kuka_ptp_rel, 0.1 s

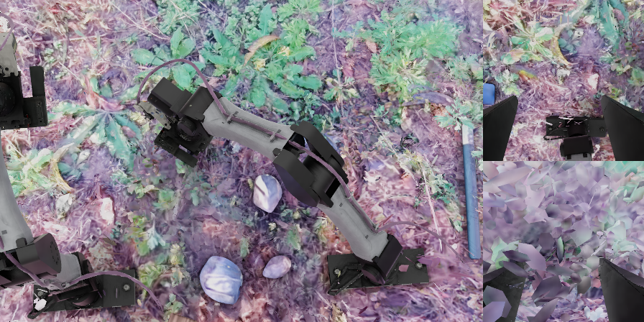R joints 51 133 110 -53 -1 -4, 300 58 200, 15 20 -97, 82 -57 0, 73. L joints 12 85 107 -86 4 10, 271 360 488, 44 2 -90, 2 -100 -1, 87. Camera -184 -3 1472, 33 -3 -94, -8 -100 0

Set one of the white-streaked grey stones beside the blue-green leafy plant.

R: PTP_REL {A1 0.02, A2 -0.06, A3 -0.05, A4 0.02, A5 0.00, A6 0.02}
R: GRIP(73.6)
